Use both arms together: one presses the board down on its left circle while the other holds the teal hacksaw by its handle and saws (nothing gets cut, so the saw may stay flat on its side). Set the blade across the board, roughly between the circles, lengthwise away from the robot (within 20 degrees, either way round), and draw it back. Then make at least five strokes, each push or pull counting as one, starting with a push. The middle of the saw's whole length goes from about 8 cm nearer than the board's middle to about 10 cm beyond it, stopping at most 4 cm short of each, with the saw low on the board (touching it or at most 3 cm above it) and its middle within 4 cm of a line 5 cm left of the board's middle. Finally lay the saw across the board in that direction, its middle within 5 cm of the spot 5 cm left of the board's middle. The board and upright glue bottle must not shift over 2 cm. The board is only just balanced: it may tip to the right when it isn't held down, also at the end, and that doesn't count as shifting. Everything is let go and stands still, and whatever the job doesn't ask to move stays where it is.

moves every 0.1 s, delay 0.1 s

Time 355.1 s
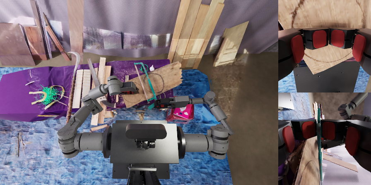C573 R530789314401507493492401511002e658758262 L482812345522597510598478499001e409744310

hold
hold
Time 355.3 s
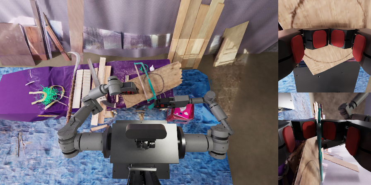C573 R530789315401508493491401512002e659758262 L482812345522597510598478499001e409744310

hold
hold
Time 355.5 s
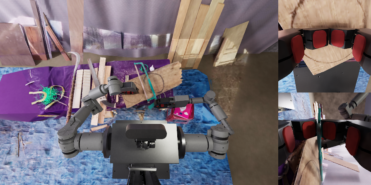C573 R530789315401508493491401512002e659757263 L482812345522597510598478499001e409744310

hold
L500502500
L500504501
L500504501
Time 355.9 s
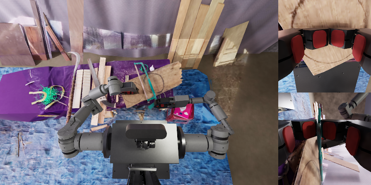C573 R530789315401508493491401513002e659757263 L482813345522597510598478499001e409744310

L500504500
L500502500
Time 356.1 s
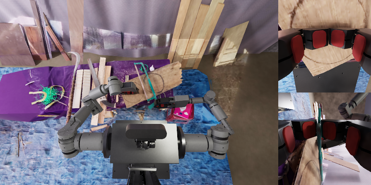C573 R530789315401508493491401513002e659757263 L483814345522597510597478499001e409745310

hold
hold
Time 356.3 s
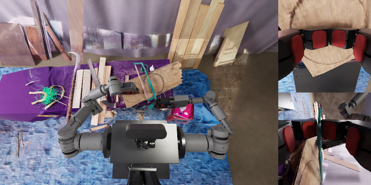C573 R530789315401508493491401513002e659758261 L483814345522597510597478499001e409745310

hold
R503503488502501501499 L500501500
R505507476504502502499
R508513464506503502499 L500501500
